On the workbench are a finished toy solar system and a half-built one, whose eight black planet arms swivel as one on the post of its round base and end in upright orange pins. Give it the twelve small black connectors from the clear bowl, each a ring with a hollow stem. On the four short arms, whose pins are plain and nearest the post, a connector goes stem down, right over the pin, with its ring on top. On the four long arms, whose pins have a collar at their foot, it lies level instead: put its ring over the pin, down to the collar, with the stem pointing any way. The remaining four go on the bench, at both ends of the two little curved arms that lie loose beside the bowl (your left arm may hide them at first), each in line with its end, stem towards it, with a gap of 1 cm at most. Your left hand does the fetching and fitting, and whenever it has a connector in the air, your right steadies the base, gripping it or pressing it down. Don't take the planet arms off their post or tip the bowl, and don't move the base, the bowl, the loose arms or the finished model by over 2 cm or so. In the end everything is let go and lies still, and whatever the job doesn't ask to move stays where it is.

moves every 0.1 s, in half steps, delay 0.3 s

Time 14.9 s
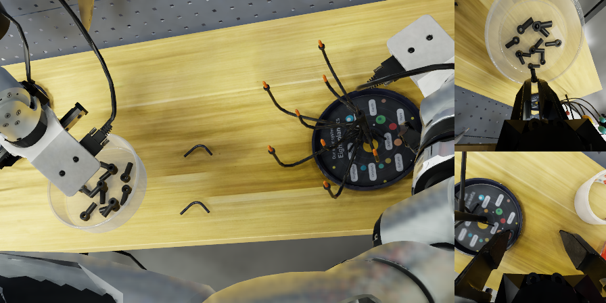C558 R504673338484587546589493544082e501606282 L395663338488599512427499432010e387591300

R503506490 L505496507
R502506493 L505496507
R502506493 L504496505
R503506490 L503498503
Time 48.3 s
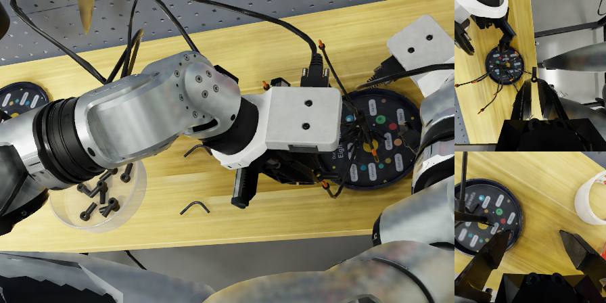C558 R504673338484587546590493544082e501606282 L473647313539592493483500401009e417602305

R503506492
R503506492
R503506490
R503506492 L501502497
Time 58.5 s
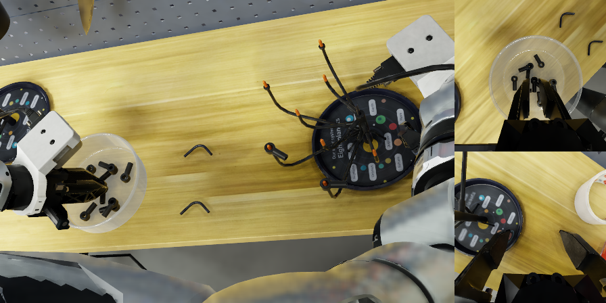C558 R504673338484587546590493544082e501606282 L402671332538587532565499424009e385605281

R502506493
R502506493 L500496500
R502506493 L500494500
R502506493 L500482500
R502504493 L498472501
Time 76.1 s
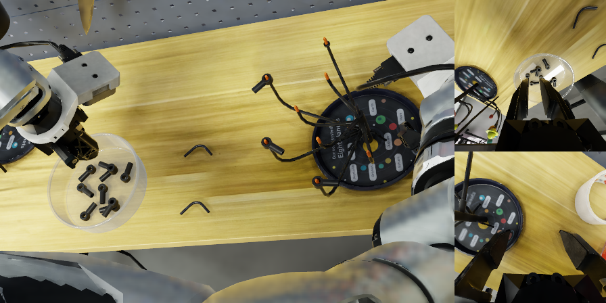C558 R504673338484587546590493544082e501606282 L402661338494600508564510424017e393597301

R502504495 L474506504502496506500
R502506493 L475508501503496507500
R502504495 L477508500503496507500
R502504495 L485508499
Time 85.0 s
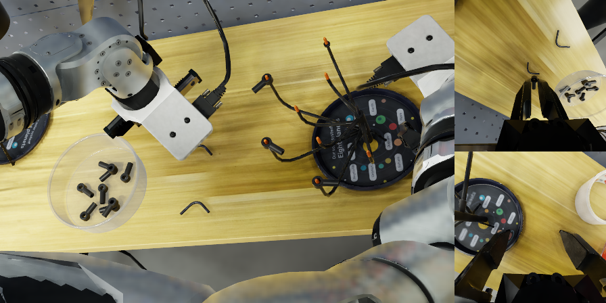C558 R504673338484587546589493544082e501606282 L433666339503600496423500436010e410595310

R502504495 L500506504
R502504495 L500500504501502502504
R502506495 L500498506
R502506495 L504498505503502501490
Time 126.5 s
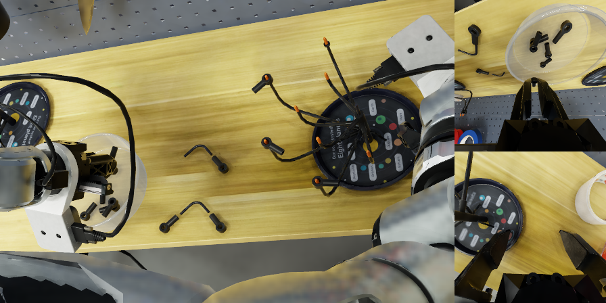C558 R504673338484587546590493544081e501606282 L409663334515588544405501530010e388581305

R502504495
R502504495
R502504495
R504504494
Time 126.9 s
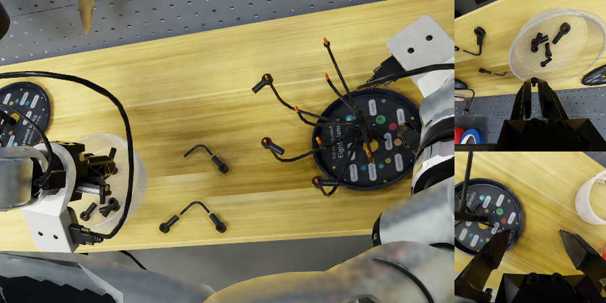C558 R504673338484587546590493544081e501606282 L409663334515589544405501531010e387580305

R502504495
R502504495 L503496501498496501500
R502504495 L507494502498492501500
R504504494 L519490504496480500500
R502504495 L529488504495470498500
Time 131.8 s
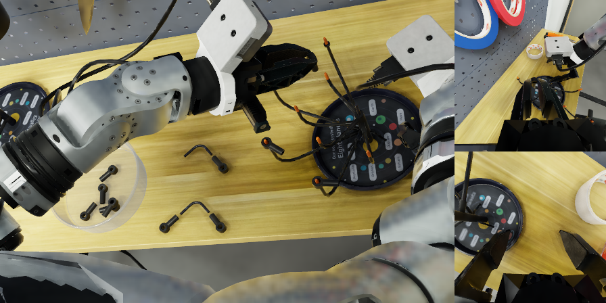C558 R504673338484587546590493544081e501606282 L476642343576551540545503411010e407609297

R504506494 L506496504502502493500
R502504495 L509494501502502493500
R502504495 L509490501
R502504495 L510488498
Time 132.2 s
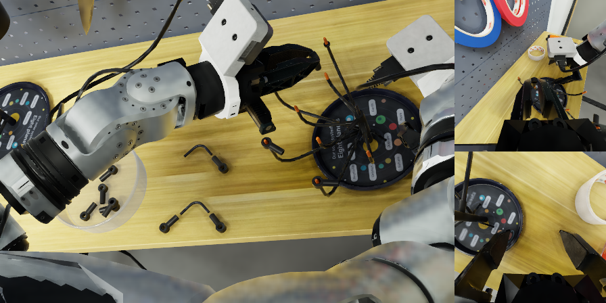C558 R504673338484587546590493544081e501606282 L476643344577549541546502411010e408610296

R504504494 L508488499
R502504495 L508488499
R502504495 L508490499
R502504495 L504492500
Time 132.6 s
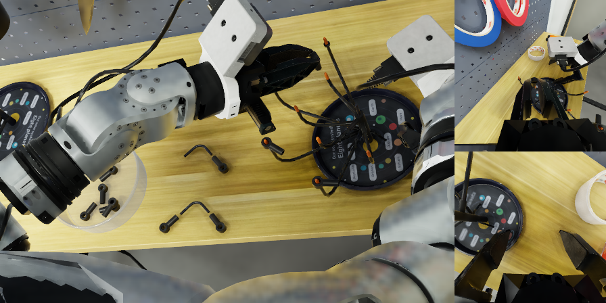C558 R504673338484587546590493544081e501606282 L476643344578548541546502411010e408610296

R502504495 L503494501
R504504494
R502504495
R502504495
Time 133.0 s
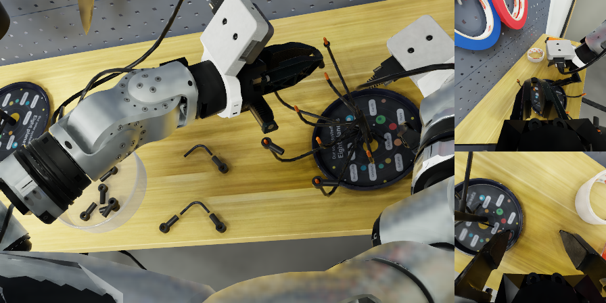C558 R504673338484587546590493544081e501606282 L477642344578546541546502411010e409610296

R504504494
R502504495
R502504495 L499502498
R502504495
R502504495 L499504496
R502504495 L499506496
R502504495 L499510496
R502504495 L497512499
R502504495 L497514499
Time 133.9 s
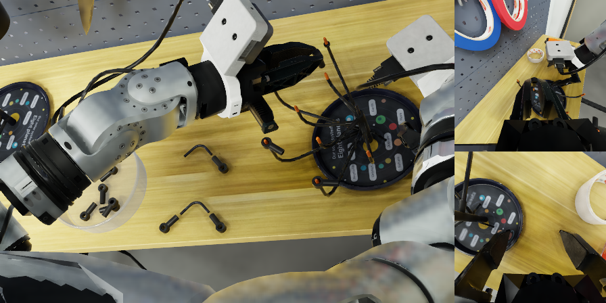C558 R504673338484587546590493544081e501606282 L477642343579546541546501411010e409610295

R502504495 L499514498499502503500
R502504495 L500514496
R502504495 L499514498
R502504495 L501510497
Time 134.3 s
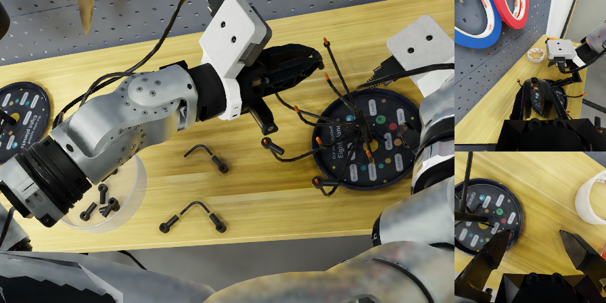C558 R504673338484587546590493544081e501606282 L477643343579546541546501411010e409610295

R502504495 L499510498
R502504495 L501508497
R502504495 L501510497
R504504494 L501510497
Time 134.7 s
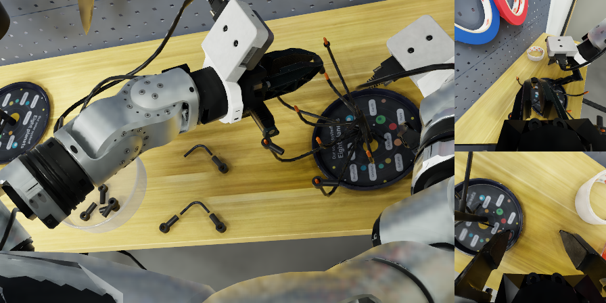C558 R504673338484587546590493544081e501606282 L477645343579546541546501411010e409610295

R502504495 L501510497
R502504495 L499512498
R504504494 L499514498
R502504495 L499516498
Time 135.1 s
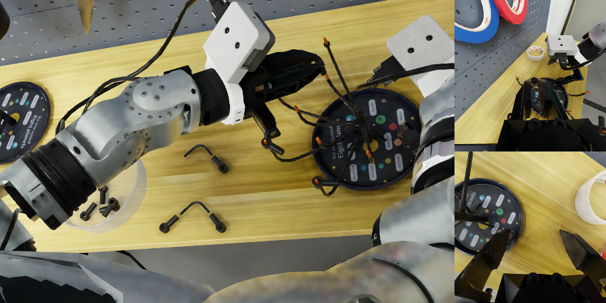C558 R504673338484587546590493544081e501606282 L477646343579546541546501411010e410610295

R502504495 L499522498
R502504495 L499516498
R502504495 L499514498
R504504494 L499512498
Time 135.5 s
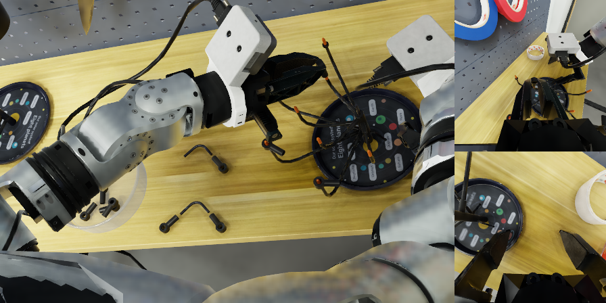C558 R504673338484587546590493544081e501606282 L477647343579546541546500411010e410611295

R502504495 L499510498
R502504495 L499508498
R502504495 L499508498
R502504495 L499508498
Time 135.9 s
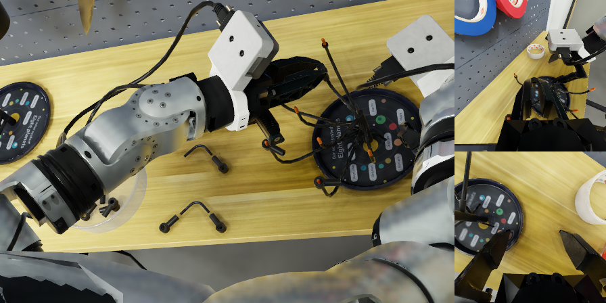C558 R504673338484587546590493544081e501606282 L477648343579545541546501411010e411611295

R502504495 L499508498
R502504495 L499508496
R504504494 L499508496
R502504495 L499506496
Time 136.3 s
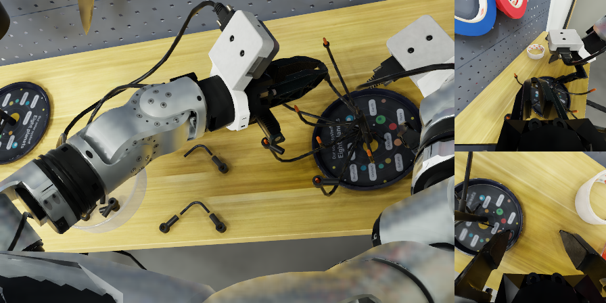C558 R504673338484587546590493544081e501606282 L477648343579545541546501411010e411611295

R502504495 L497506497
R502504495 L497506497
R502506495 L500500500500500500500
R502504495
R504504494
R502504495
R502504495 L500500500500500500509
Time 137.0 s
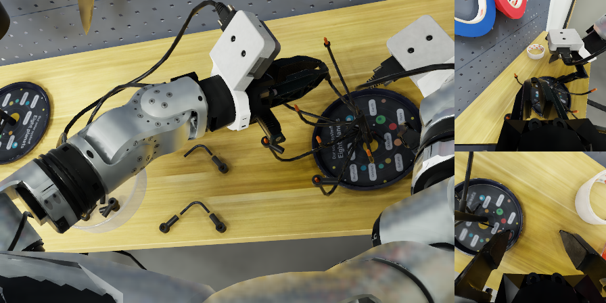C558 R504673338484587546590493544081e501606282 L477648343579545541545502411010e411611295

R504504494 L500500500500500500509
R502504495 L500498500500500500505
R502504495 L503490503
R502504495 L503490503
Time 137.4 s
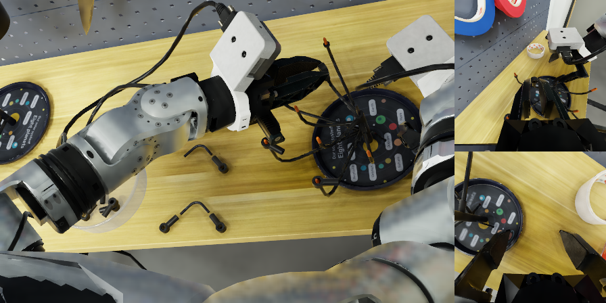C558 R504673338484587546590493544081e501606282 L477650343578547541545501411017e411611295

R502504495 L503492503
R502504495 L501490504
R502504495 L501488504
R502504495 L498480501
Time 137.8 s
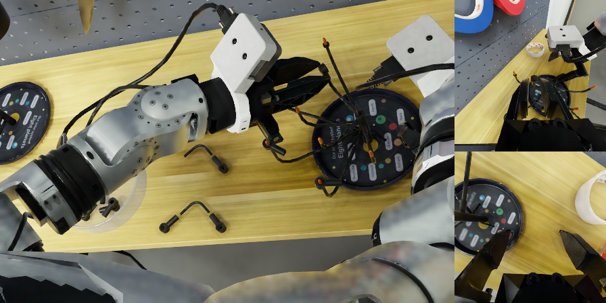C558 R504673338484587546590493544081e501606282 L477649343579547541545501411017e411611295

R504504494 L494474502
R502504495 L473474495496496506500
R502504495 L455482487492492512500
R502504495 L433494482488490519500
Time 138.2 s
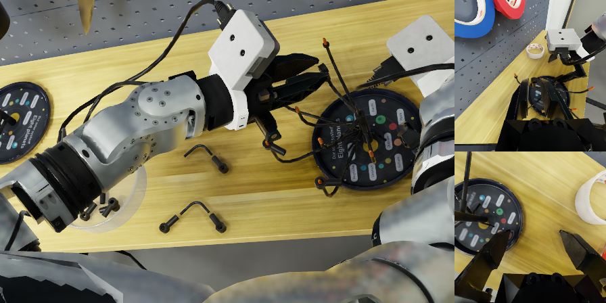C558 R504673338484587546590493544081e501606282 L477646343579546541545503411017e409610295

R502504495 L430500479486490520500
R504504494 L428504480486490520500
R502504495 L425508482486490520500
R502504495 L426508481484490521500
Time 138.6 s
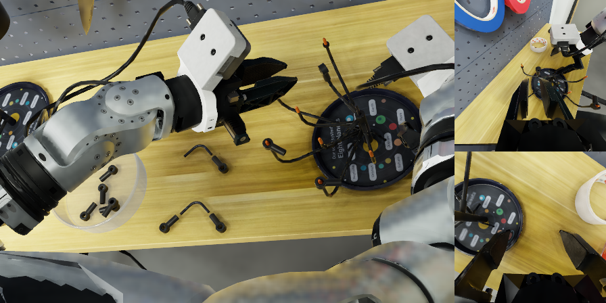C558 R504673338484587546590493544081e501606282 L468645341572555542548503412017e402609293

R502504495 L425510482485488523500
R504504494 L422512480483486523500
R504506494 L419514479482486526500
R502504495 L428512485483488523500
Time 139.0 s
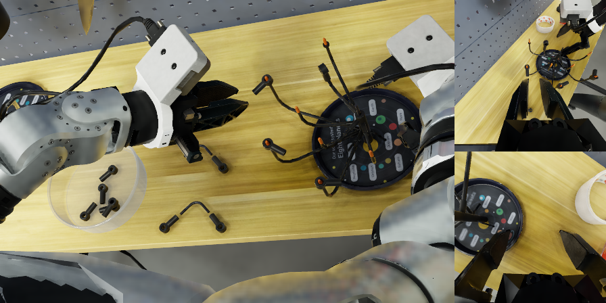C558 R504673338484587546590493544081e501606282 L454647338562568540552503415017e394606291

R504504494 L427514483481488524500
R502504495 L421518483480484527500
R502504495 L432514485483486522500
R502504495 L434516484479486523500
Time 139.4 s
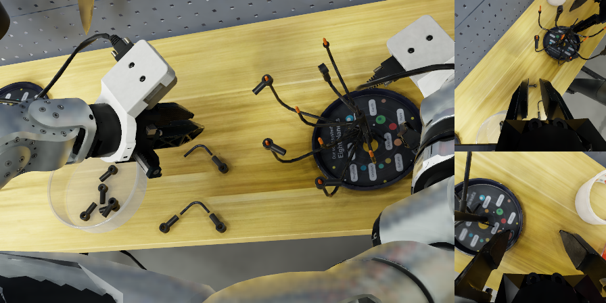C558 R504673338484587546590493544081e501606282 L440650334546581536558503418017e388603290

R502504495 L425518483476484528500
R502506493 L418522482472480534500
R502504495 L416522483470480535500
R502504495 L425522482468478534500
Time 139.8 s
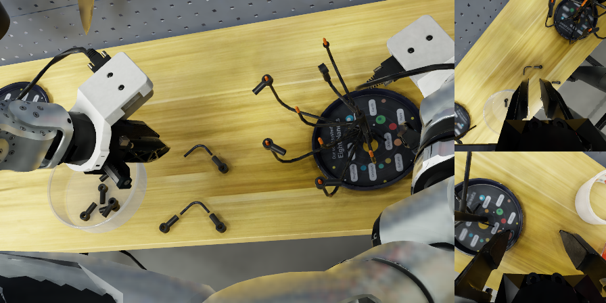C558 R504673338484587546590493544081e501606282 L428652331531591528563502422017e386600291

R502504495 L430524479465480532500
R502504495 L438528478463478531500
R502504495 L445526480465480531500
R502504495 L459520483474484523500
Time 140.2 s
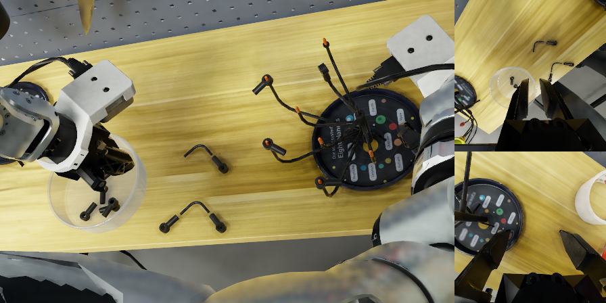C558 R504673338484587546590493544081e501606282 L417655329510598515570503429017e388599295

R502504495 L460518485474486523500
R502504495 L465516488474486523500
R504504494 L469514491478486521500
R504504494 L470516488479488519500
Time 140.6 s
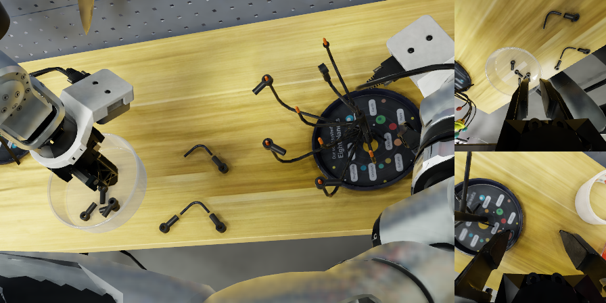C558 R504673338484587546590493544081e501606282 L411658326497600498575501434017e393598300

R502504495 L473516491480488516500e525482527
R502504495 L476516494483490513500e527482526
R504504494 L482516492486490508500
R502504495 L485518489487492505500
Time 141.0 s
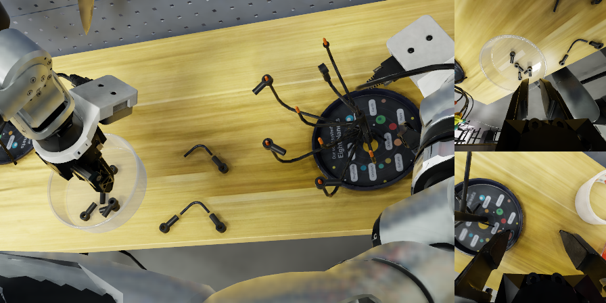C558 R504673338484587546590493544081e501606282 L408660326487598486578501438017e398596305

R502504495 L485512495493494505500
R504504494 L485508501497496503500
R502504495 L488504502
R502504495 L488502502
